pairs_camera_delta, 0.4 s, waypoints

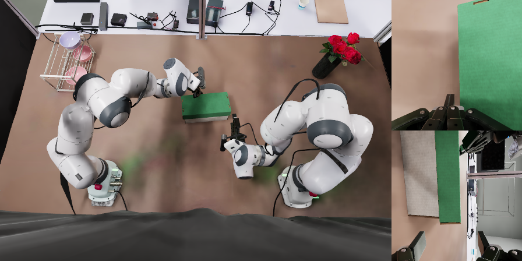R 212 -63 1197, -7 -83 56, -3 -56 -83, 76. L 29 -231 1306, 44 26 86, 6 95 -31, 0. Camera 1219, -1 -32 -95

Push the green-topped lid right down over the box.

R: rotation rx=+0.0 ry=-0.1 rz=+0.0 grip=+1 | L: position x=-2 y=+9 z=-22 rotation rx=-0.9 ry=-0.1 rz=-0.7 grip=-1
